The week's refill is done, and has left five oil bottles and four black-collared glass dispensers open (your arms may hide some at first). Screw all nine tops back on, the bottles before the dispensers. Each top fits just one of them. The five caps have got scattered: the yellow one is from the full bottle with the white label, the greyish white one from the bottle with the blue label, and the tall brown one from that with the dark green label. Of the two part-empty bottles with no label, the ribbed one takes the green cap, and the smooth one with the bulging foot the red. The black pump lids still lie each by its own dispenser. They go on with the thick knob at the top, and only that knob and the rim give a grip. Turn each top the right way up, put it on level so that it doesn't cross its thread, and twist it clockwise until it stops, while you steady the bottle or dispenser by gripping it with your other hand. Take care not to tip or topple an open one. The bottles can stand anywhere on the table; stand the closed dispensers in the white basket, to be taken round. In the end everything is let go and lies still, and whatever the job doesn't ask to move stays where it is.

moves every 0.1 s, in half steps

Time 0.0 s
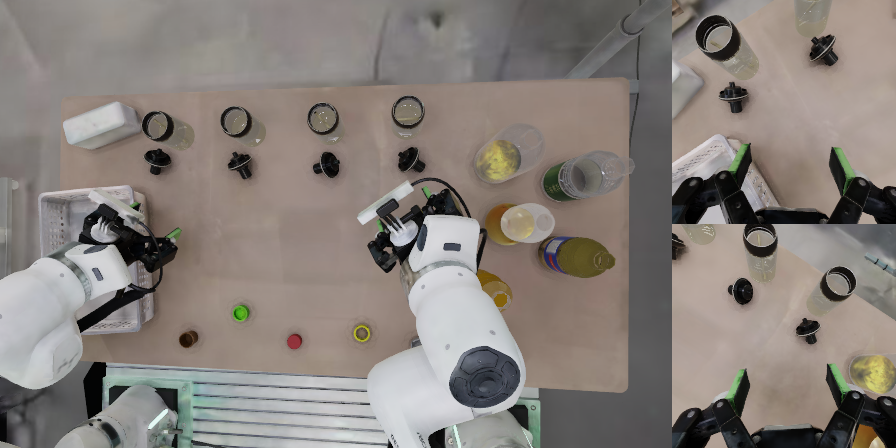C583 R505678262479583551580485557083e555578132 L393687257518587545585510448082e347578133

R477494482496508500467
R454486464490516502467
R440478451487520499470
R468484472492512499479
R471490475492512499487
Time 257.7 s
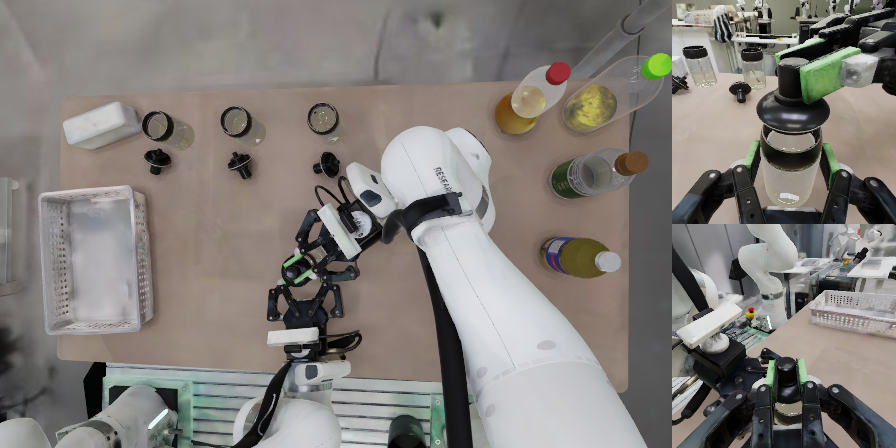C583 R459675233420519443443502582022e543590180 L459696235492523597600500508062e388590155

R500514504
R500514504
R500512504
R498512504
R498512504
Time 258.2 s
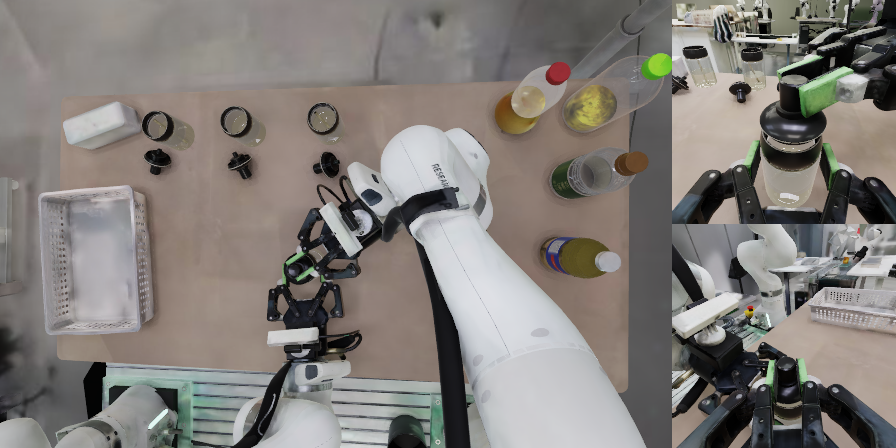C583 R459678233420519443443502582022e542591182 L459696235492523597600500508062e388590155

R499514502
R499512502
R500514500
R499514502
R499516502
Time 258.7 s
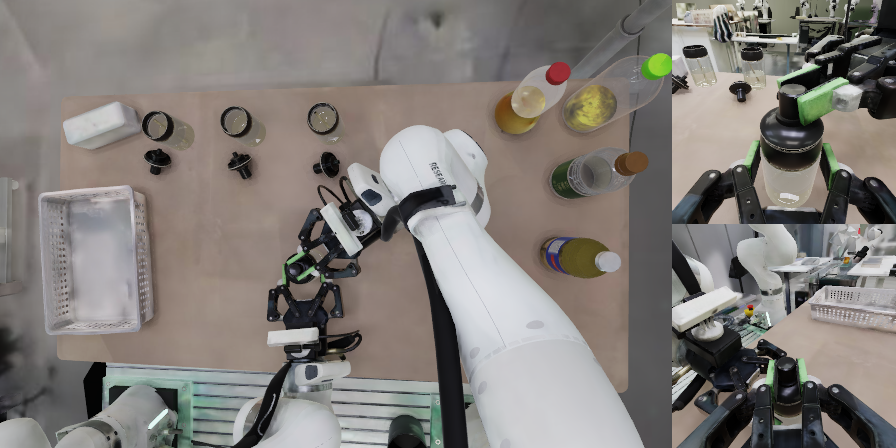C583 R459680233420518443442502582022e542592183 L459696235492523597600500508062e388590155

R499514502
R500500500
hold
hold
hold
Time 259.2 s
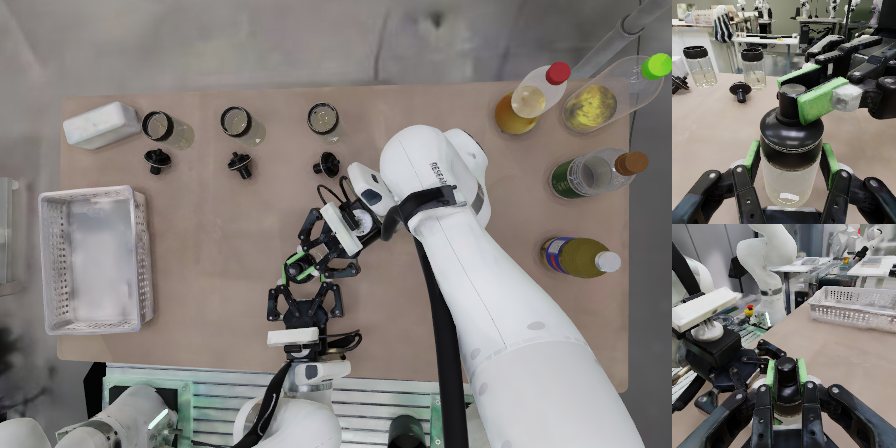C583 R459680233420519443443502582022e542592183 L459696235492523597600500508062e388590155

hold
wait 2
R500502500499500502540
R500502500499500502540
R500502500499500502540
R499496502500500500540
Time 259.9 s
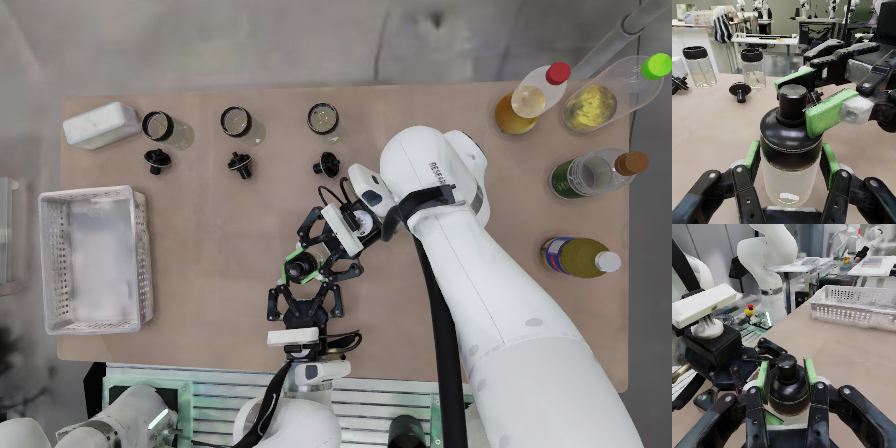C583 R459681233420518443442502582042e542592184 L459696236492523597600500508062e388590155

R499494502500500500540
R500496500500500500537
R500500500499500502529
R500500500500500500521
R500500500500500500513
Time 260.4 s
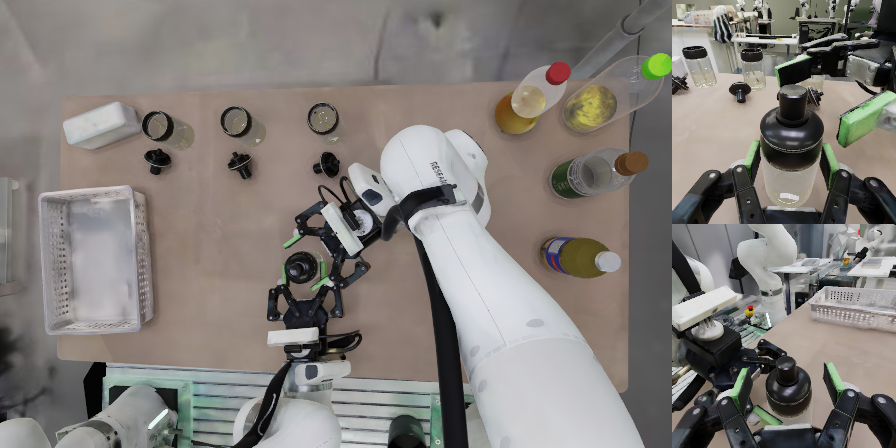C583 R459680233420518443442502582080e542592184 L459696236492523597600500508062e388590155

R500500500500500500505
hold
hold
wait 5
L500500500500500500520
L500500500500500500520
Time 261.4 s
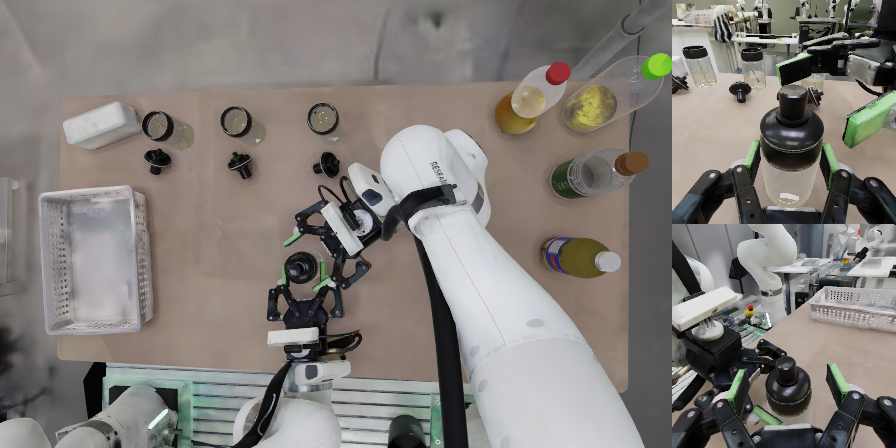C583 R459680233420518443442502582083e542592184 L459696235492523597600500508065e388590155

L500500500500500500520
L500500500500500500514
L500502500499500502505
hold
hold
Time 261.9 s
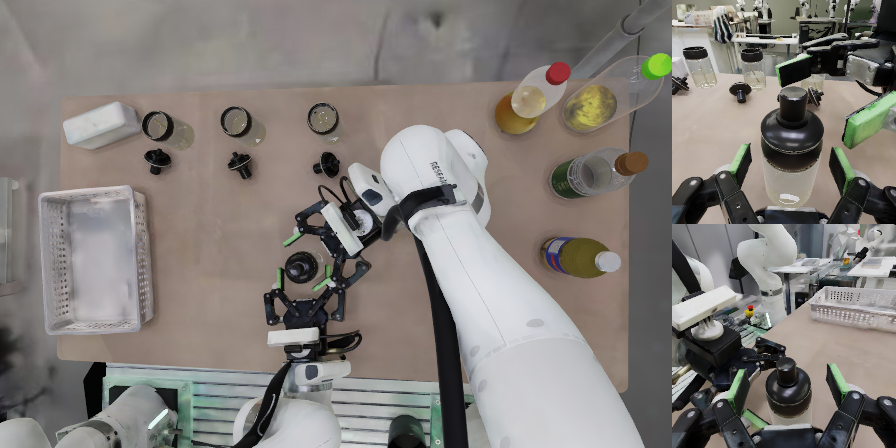C583 R459680233420518443442502582083e542592184 L459696235492523597600500508082e388590155

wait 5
L503490473
L504480443
L506470424
L500478448
L499470467493498497462
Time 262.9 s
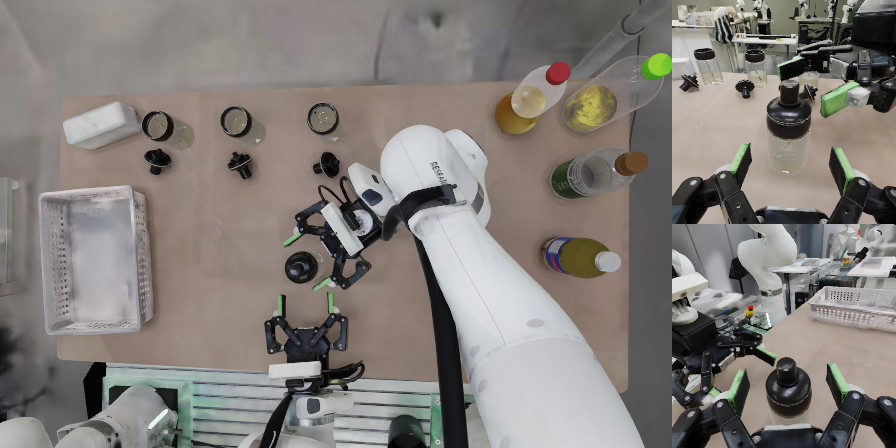C583 R459680233420518443442502582083e542592184 L461692223492524597600500508081e385587150

L498456469483496495462
L501444461481496494465
L494440482474494494474
L492448503468492493483
L497458512476496494492
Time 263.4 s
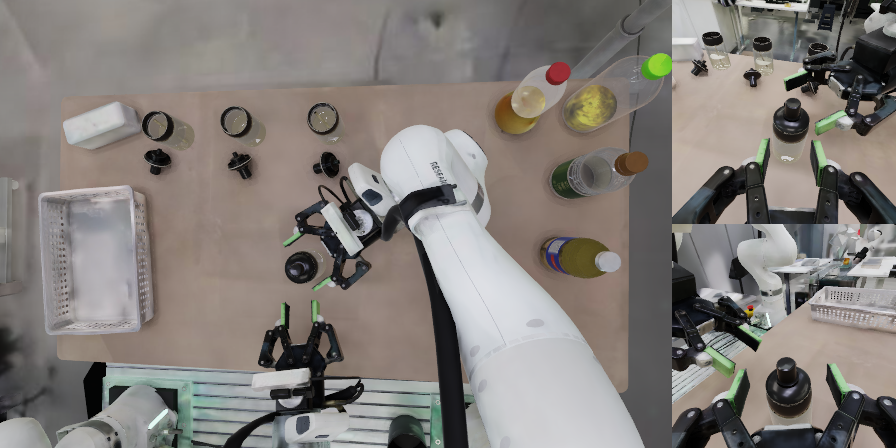C583 R459680233420518443442502582083e542592184 L461678219489545589599496514044e371581145

L498450506478496495500
L495458496470494494500
L498454504476494494500
R498522499503500497500 L494448510477496493500
R494546498504500495500 L496470498470494494500
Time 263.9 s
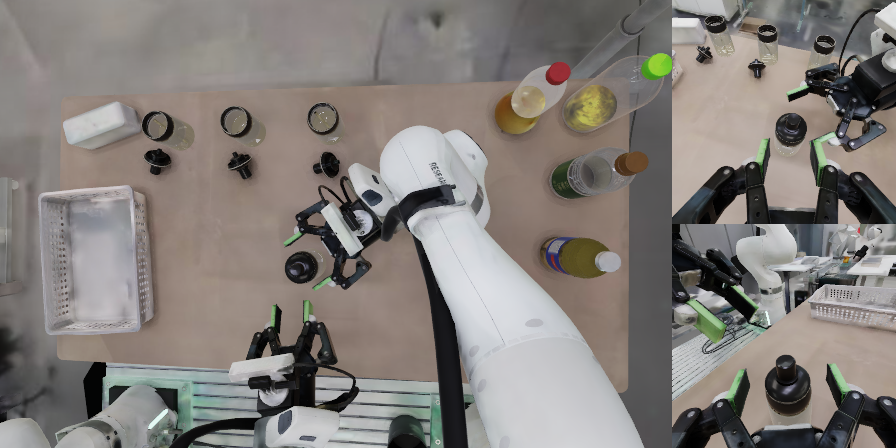C583 R459681233420519443443501582083e542592184 L460668220488561579598494519044e362579142

R492562494505498493500 L500454511461492490500
R492560494505498493500 L496448520461492490500
R496548498505498493500 L497484512463492491500
R496542500504500495500 L500494515463492491500
R498532499 L498500521463492491500
